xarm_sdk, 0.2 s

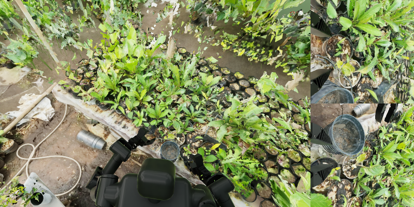R 292 -208 290, 67 39 -64, 50 -86 0, 40. L 453 61 252, 58 -56 -60, -70 -71 -1, 66. Camera -86 -2 1504, 56 4 -83, 8 -100 1
right.set_servo_cartesian([292.1, -208.3, 289.9, 179.8, -50.4, 30.3])
right.set_gripper_position(357)
left.set_servo_cartesian([452.5, 61.0, 252.1, -179.3, -53.4, -45.1])
left.set_gripper_position(593)

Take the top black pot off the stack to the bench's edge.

right.set_servo_cartesian([284.5, -205.4, 291.7, 180.1, -50.0, 32.6])
right.set_gripper_position(294)
left.set_servo_cartesian([451.4, 32.5, 264.8, -179.4, -50.9, -50.8])
left.set_gripper_position(542)
